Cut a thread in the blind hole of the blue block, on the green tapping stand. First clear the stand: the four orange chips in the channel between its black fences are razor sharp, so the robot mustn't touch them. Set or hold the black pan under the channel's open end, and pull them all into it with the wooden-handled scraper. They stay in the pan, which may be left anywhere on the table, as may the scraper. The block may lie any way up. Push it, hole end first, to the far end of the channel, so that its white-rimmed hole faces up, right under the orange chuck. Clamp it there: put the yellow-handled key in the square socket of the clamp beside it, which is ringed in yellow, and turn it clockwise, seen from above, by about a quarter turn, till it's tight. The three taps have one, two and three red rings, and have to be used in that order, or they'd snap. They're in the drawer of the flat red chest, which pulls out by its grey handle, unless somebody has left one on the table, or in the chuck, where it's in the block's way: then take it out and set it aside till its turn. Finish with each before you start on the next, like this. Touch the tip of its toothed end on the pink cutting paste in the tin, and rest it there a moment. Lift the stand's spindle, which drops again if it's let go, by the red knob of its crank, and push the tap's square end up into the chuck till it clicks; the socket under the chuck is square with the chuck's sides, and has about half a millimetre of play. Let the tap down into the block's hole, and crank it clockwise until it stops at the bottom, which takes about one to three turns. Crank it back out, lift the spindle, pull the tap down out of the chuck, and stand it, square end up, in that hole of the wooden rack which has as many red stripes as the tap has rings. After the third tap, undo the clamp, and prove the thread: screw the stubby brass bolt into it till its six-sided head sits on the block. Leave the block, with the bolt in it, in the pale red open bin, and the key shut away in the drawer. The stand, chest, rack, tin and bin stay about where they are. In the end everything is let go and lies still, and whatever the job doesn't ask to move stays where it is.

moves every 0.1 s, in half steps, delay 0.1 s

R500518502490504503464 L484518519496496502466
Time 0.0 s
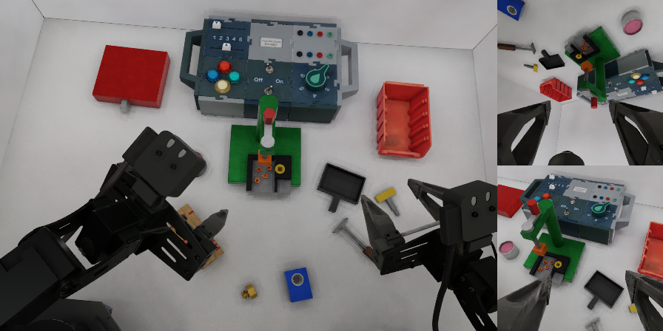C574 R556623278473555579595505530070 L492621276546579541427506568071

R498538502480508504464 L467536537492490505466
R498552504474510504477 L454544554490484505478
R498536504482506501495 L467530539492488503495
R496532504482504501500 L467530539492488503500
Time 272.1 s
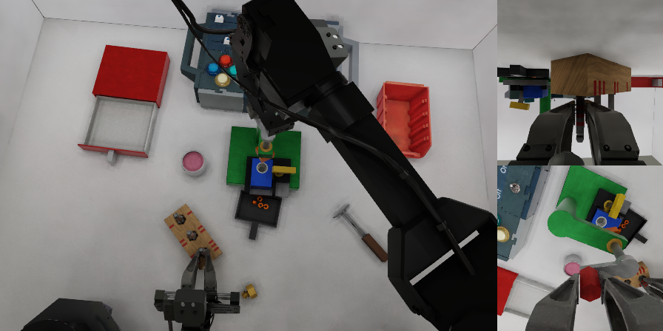C574 R511631312500600500534500406018 L486682261504536593400501504010

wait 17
L500500500500500498525
L500500500500500498525
L500500502500500500519
hold
hold
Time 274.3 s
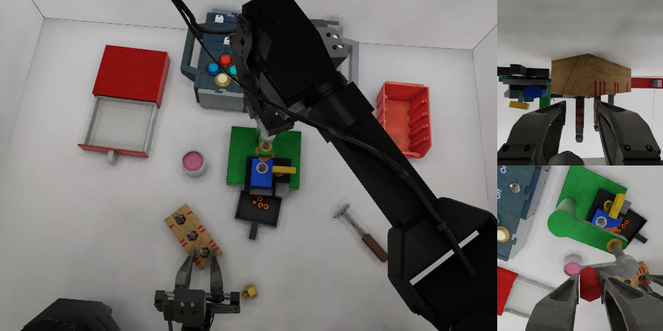C574 R511631312500600500534500406018 L486682261504536593400502504033

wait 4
L502490472500502500500
L503482444500504502500
L518478444502522504500
L527482460502534506500
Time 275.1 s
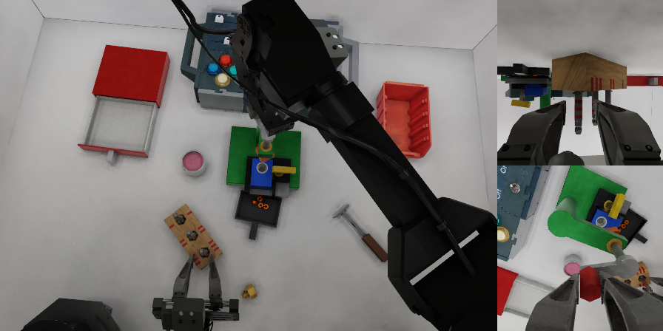C574 R511631312500600500534500406018 L486680256506536593400501506033

L530480479500542504500
L537476485500544502500
L547474482498546498500
L551474482496546496500
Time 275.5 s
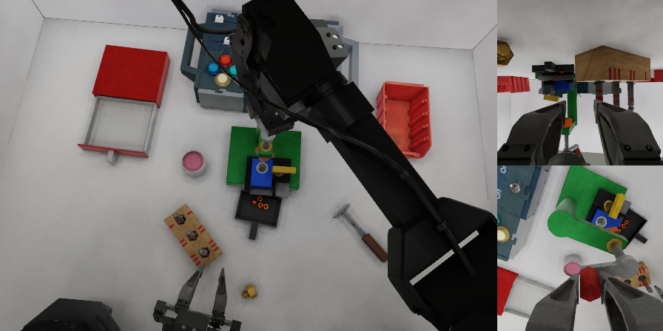C574 R511631312500600500534500406018 L492677252526536589404499529033

L549472488493546493500
L548470494491544489500
L543472505491542489500
L537472511491540491500
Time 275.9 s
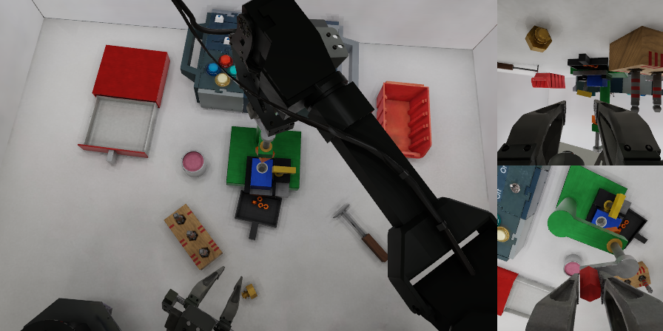C574 R511631312500600500534500406018 L501673250551538577416505554033

L534474517489536489500
L528476524487532489500
L522476528489530487500
L521476532489528487500
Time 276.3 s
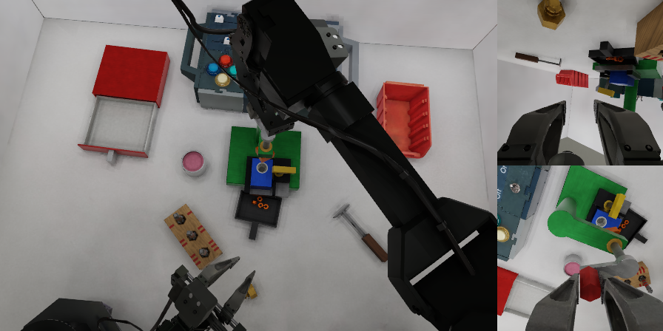C574 R511631312500600500534500406018 L507668254568538562429514569033

L517478537491528487500
L517478539491528485500
L515482539495530484500
L517484539499532484500
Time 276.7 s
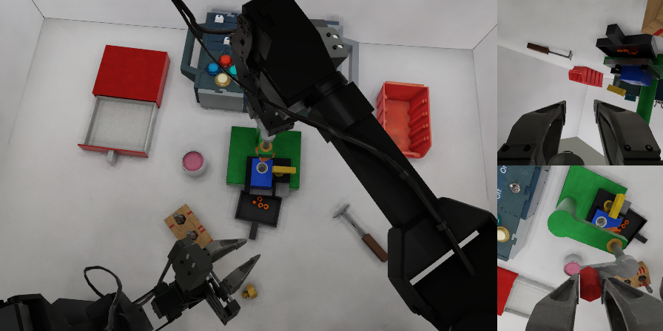C574 R511631312500600500534500406018 L510665261580536548442524578033

L522486548503534484500
L521492558503536488500
L518504569505532492500
L514512575507530493500
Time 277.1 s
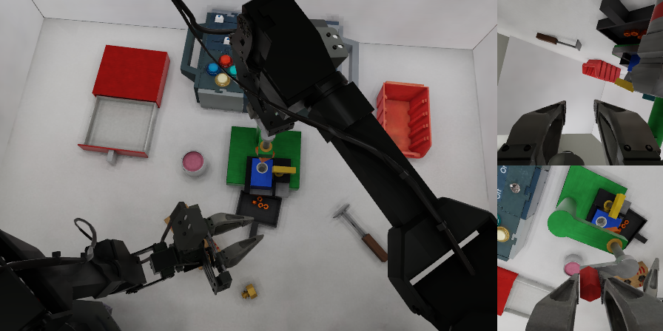C574 R511631312500600500534500406018 L512663271590528532460528587033

L514518573510528495500
L510520577514530497500
L508520574518532499500
L505518560516526499500
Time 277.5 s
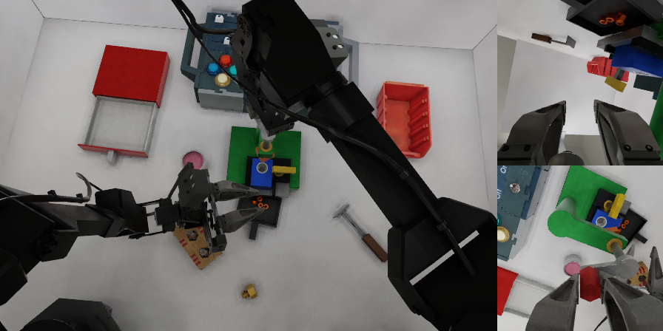C574 R511631312500600500534500406018 L514666284595524518477523594033

L504514552518524501500
L508512544518524501500
L506512544516520501500
L503506534512514501500
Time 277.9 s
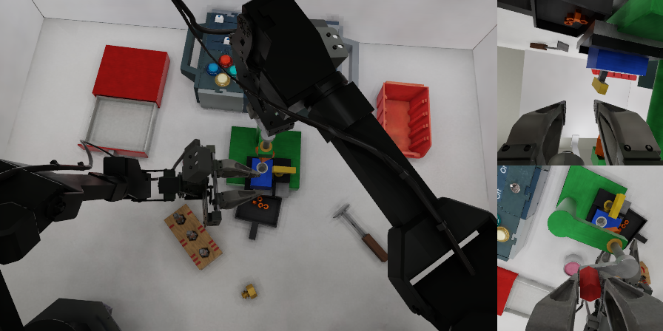C574 R511631312500600500534500406018 L514669292597524506491514599033

L502504528512512501500
L504504526512512501500
L504504526510510501500
L504502524510510501500
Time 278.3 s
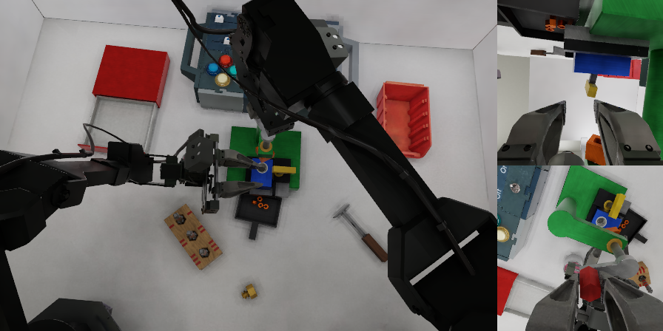C574 R511631312500600500534500406018 L514670296597524499499507600033

L502502524508510501500
L502500526510508501500
L502500524508506499500
L503498518506504500500
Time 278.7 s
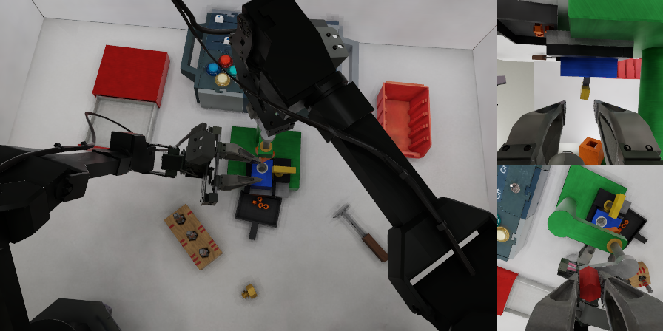C574 R511631312500600500534500406018 L514671299597526495504503600033

L503494514
L503494508
L503494510
L503494510
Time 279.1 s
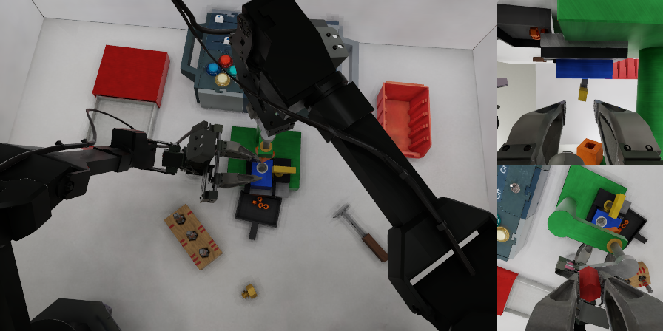C574 R511631312500600500534500406018 L515672299596526494506501600033

L503494510
L503494508
L500496506
hold
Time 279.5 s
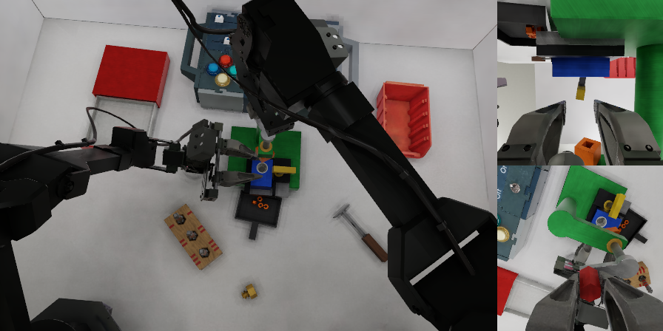C574 R511631312500600500534500406018 L515671300596526494506501600033

hold
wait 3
L522506498
L538512497
L548514494
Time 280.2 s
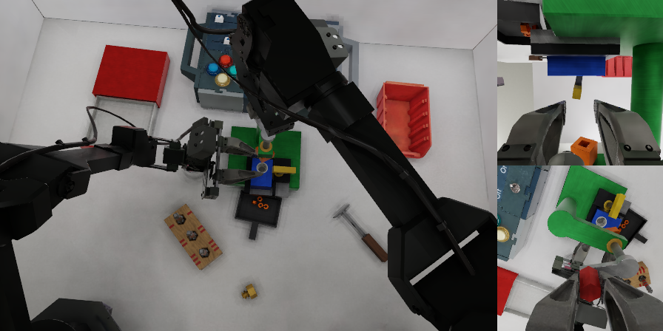C574 R511631312500600500534500406018 L516671302597525495505501600033

L539510489
L531508491
L526508496
L528508494
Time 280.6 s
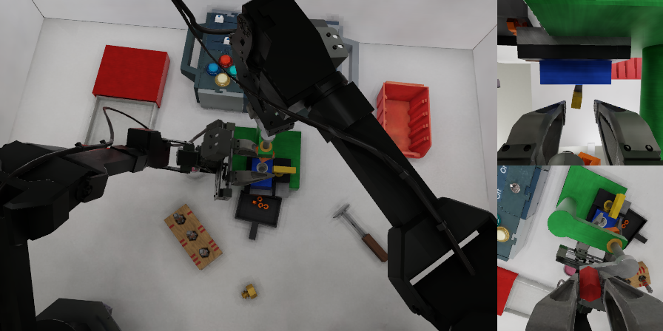C574 R511631312500600500534500406018 L521673301597525495505501600033

L527508492
L525506492
L522506494
L524506494
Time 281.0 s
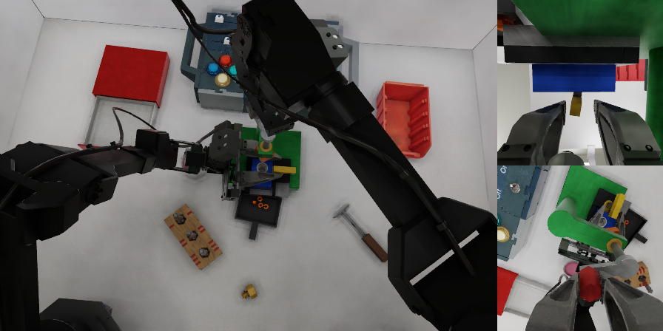C574 R511631312500600500534500406018 L525674301597525495505501600033

L521506492
L515504493
L509502493
L507500493
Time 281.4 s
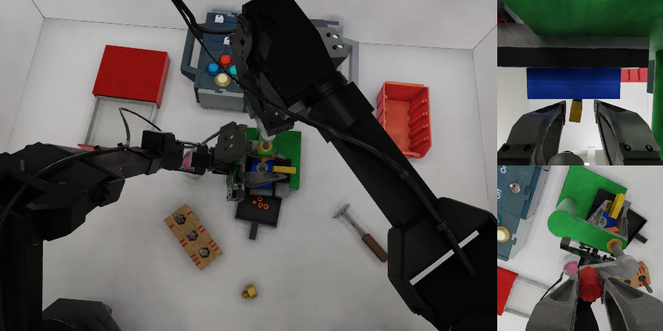C574 R511631312500600500534500406018 L527674301597525495505501600033

L506502496
L506502496
L505502494
L505500494
L504500496
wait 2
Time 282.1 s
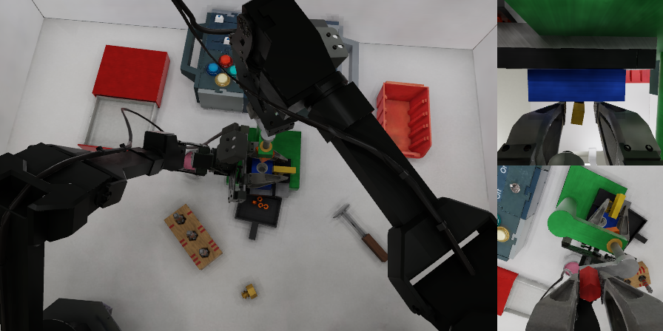C574 R511631312500600500534500406018 L528675300597526495505501600033

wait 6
L500500500500500500467
L500500500500500500467
L500500500500500500480
L500500498500500500488
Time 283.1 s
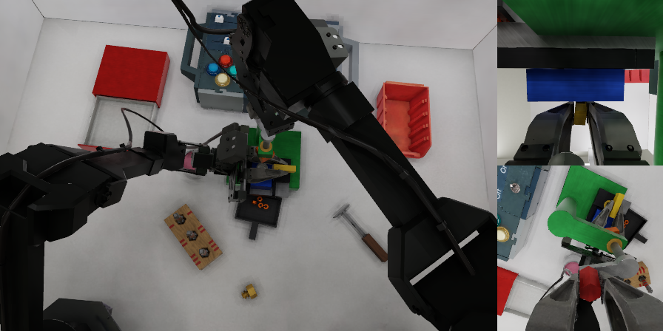C574 R511631312500600500534500406018 L528674301597526495505501600013

L500500498500500500488
L500498498500500500488
L498500502500484500490
L497500506500468500490
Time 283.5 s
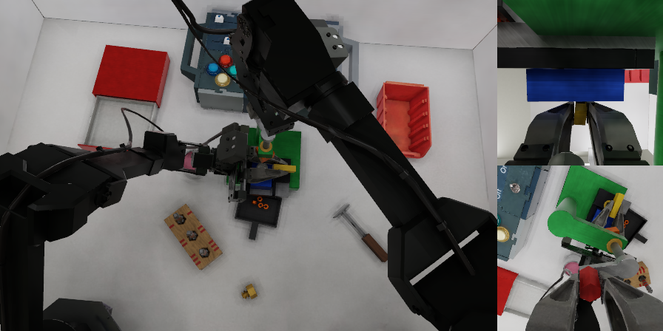C574 R511631312500600500534500406018 L528674301597525496504501600012

L496498504500458500490
L493498507500452500490
L493500507498450500490
L493498507498450500490
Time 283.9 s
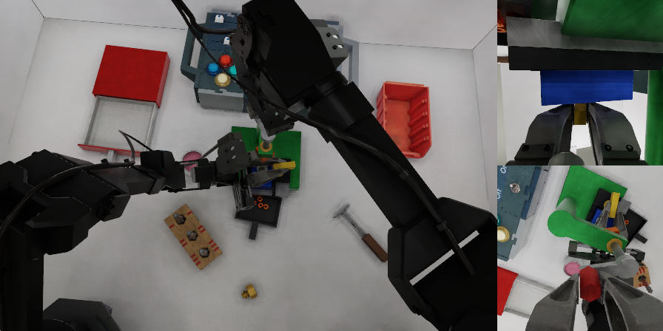C574 R511631312500600500534500406018 L528674302595525519480500598012

L492500505498450502490
L494498504500452502490
L492500503498452500490
L492498501498452500490
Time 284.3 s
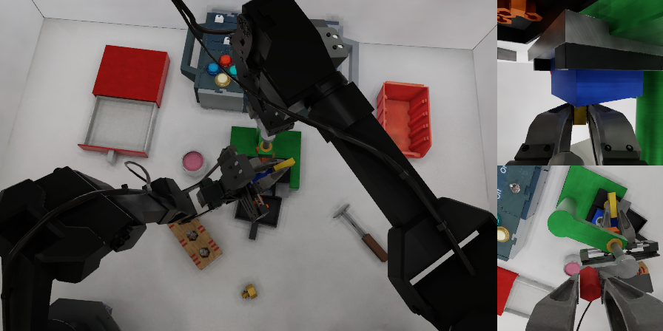C574 R511631312500600500534500406018 L527675303585525546453501588012

L492500501500450500490
L490500501500450500490
L490500501500452500490
L492500501500452500490
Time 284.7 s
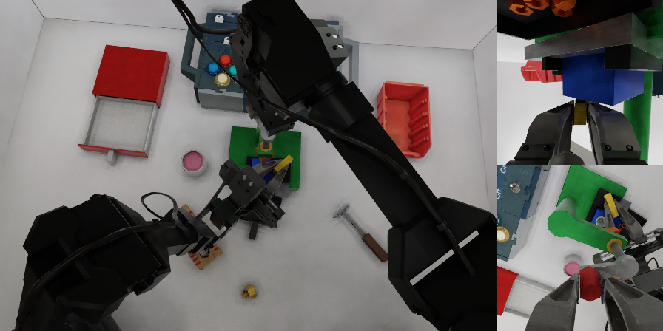C574 R511631312500600500534500406018 L527674304568525569429501570012

L492502499498452502490
L492506499498452502490
L492506499498452500490
L492508497498452500490
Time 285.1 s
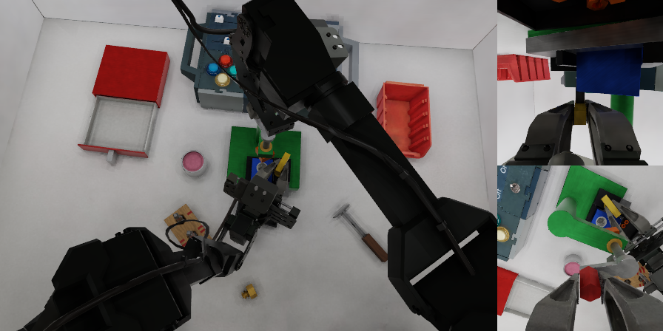C574 R511631312500600500534500406018 L526674304546525585412501547012

L494506497500452500490
L494508497500452502490
L494506497498452502490
L494506497498452502490
